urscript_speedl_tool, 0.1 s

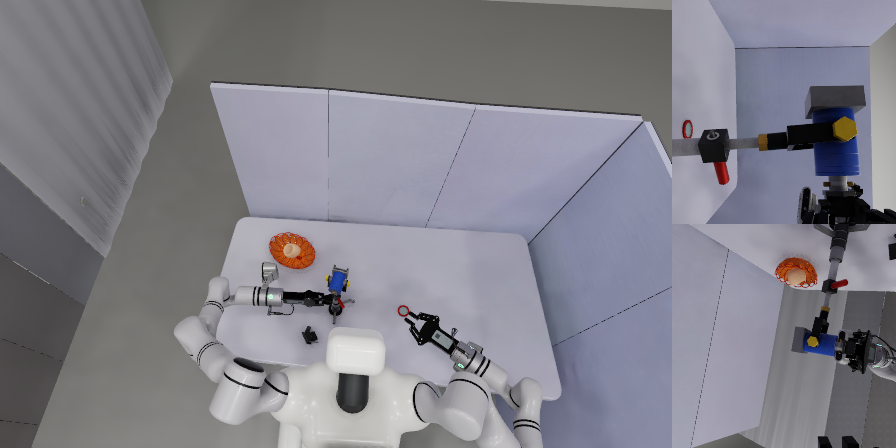R 220 1065 330, -80 1 61, -59 19 -78, 14. L -2 1157 412, 100 0 -5, 0 -100 -2, 23. Camera 1399, 2 86 50, 100 -2 0

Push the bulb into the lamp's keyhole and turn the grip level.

speedl(in_tool([0.000, 0.000, 0.000, 0.00, 0.00, 0.00]), a=5) # right
rq_move(199) # right
speedl(in_tool([0.000, 0.000, 0.000, 0.00, 0.00, 0.00]), a=5) # left
rq_move(211) # left
